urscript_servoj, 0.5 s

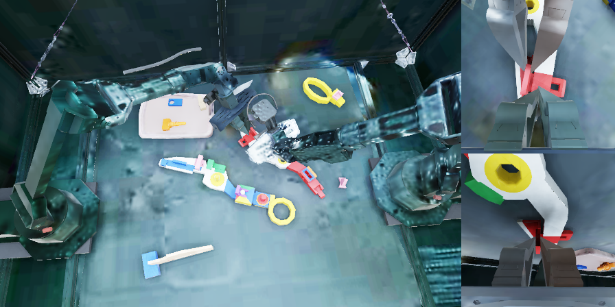R joints -12 15 35 -72 30 110, 181 -78 30, 57 33 -76, -50 86 0, 6. L joints 35 45 -21 -36 66 -83, 204 -45 26, -41 -36 -84, -65 76 0, 0. Camera -168 27 795, 37 -3 -93, -9 -100 -1
servoj([-0.2122, 0.2554, 0.6039, -1.2619, 0.5321, 1.9156]) # right
rq_move(229) # right
servoj([0.6096, 0.7844, -0.3607, -0.6304, 1.1469, -1.4405]) # left
rq_move(255) # left

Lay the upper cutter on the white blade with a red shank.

servoj([-0.1899, 0.2658, 0.5841, -1.2351, 0.5394, 1.8953]) # right
rq_move(255) # right
servoj([0.6093, 0.7759, -0.3610, -0.6169, 1.1532, -1.4503]) # left
